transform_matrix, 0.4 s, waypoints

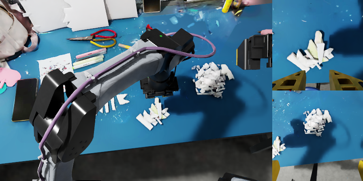R 277 -273 316, 47 2 -89, 1 -100 -2, 93. L 288 -45 104, 3 -3 -100, 11 -99 3, 24. Camera 0 -5 719, 44 4 -90, 2 -100 -3
right matrix: 0.885 0.008 0.465 0.277 -0.002 -1.000 0.020 -0.273 0.465 -0.018 -0.885 0.316; gripper: 0.093
left matrix: 0.994 0.109 0.029 0.288 0.110 -0.994 -0.026 -0.045 0.026 0.029 -0.999 0.104; gripper: 0.024

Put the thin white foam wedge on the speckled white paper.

right matrix: 0.885 0.008 0.465 0.277 -0.002 -1.000 0.020 -0.272 0.465 -0.018 -0.885 0.316
left matrix: 0.995 0.101 -0.006 0.281 0.102 -0.995 0.017 -0.059 -0.005 -0.017 -1.000 0.072; gripper: 0.025
